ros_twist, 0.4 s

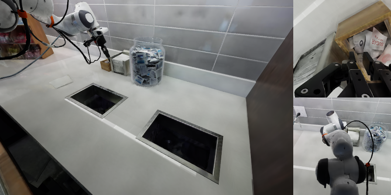R 806 140 79, 20 -25 -95, 57 82 -9, 21. Camera 227 -578 403, 66 43 -61, 56 -83 2

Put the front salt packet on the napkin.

twist: {linear: {x: -0.001, y: 0.000, z: -0.001}, angular: {x: 0.00, y: 0.00, z: 0.00}}
gripper: {position: 0.021}
